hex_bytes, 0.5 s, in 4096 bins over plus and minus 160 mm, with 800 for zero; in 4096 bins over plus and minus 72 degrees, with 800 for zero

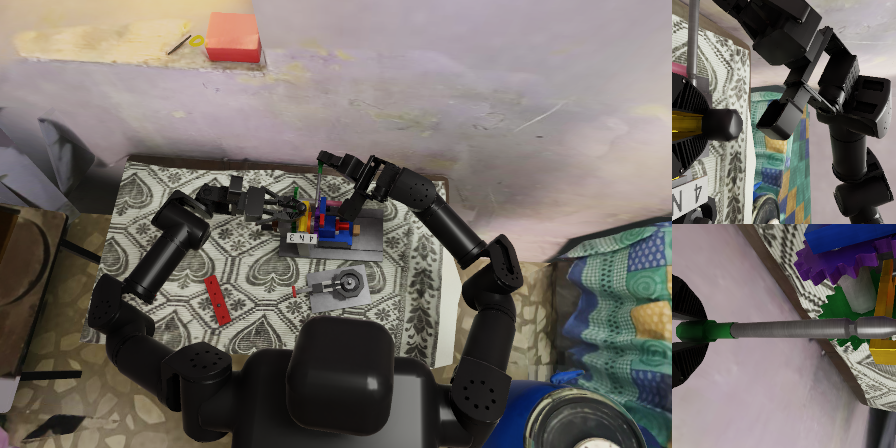R -21 1080 555, -67 50 55, -58 -81 4, 17. L -82 1053 385, 97 22 -6, -7 1 -100, 12. Camera 1243, 1 95 32, 100 -1 0

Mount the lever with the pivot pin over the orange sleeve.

800800800800800800FFF7FC803805800800800FFF
